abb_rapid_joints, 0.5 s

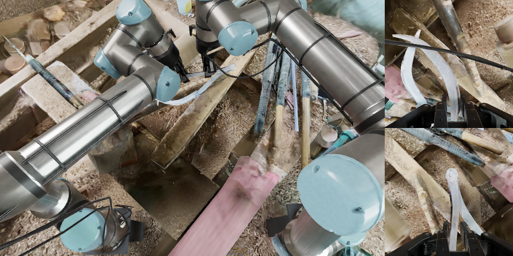R joints 115 -73 75 -92 -90 -74, 500 -2 312, 0 0 -100, -99 -16 0, 26. L joints 51 -87 100 -120 -105 40, 489 76 301, 6 -38 -92, 99 16 0, 26. Camera -17 48 968, 42 1 -91, -2 -100 -2
T_ROB_R: MoveAbsJ [115.2,-73.1,74.6,-91.6,-90.3,-73.6], vmax, fine, tool0;
T_ROB_R: g_MoveTo 25.7;
T_ROB_L: MoveAbsJ [50.9,-86.9,99.6,-119.5,-104.6,39.9], vmax, fine, tool0;
T_ROB_L: g_MoveTo 25.5;

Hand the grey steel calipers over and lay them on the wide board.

T_ROB_R: MoveAbsJ [115.2,-73.1,70.1,-87.1,-90.3,-73.6], vmax, fine, tool0;
T_ROB_R: g_MoveTo 26.0;
T_ROB_L: g_MoveTo 0.1;
